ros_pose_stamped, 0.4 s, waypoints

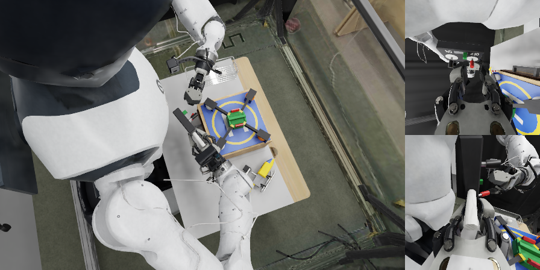R 183 -39 311, -35 92 17, 94 33 13, 25. L 213 65 334, -60 -77 -21, -1 27 -96, 25. Camera 145 -257 1072, 8 25 -96, 95 -32 0
right_pose: {position: {x: 0.1828, y: -0.0387, z: 0.3107}, orientation: {x: -0.331, y: -0.552, z: -0.475, w: 0.600}}
right_gripper: {position: 0.0253}
left_pose: {position: {x: 0.2126, y: 0.0647, z: 0.3342}, orientation: {x: -0.186, y: -0.754, z: 0.576, w: 0.255}}
left_gripper: {position: 0.0251}

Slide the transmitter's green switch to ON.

right_pose: {position: {x: 0.1854, y: -0.0406, z: 0.3028}, orientation: {x: -0.329, y: -0.532, z: -0.480, w: 0.615}}
right_gripper: {position: 0.0000}
left_pose: {position: {x: 0.2135, y: 0.0612, z: 0.3469}, orientation: {x: -0.204, y: -0.745, z: 0.590, w: 0.236}}
left_gripper: {position: 0.0240}
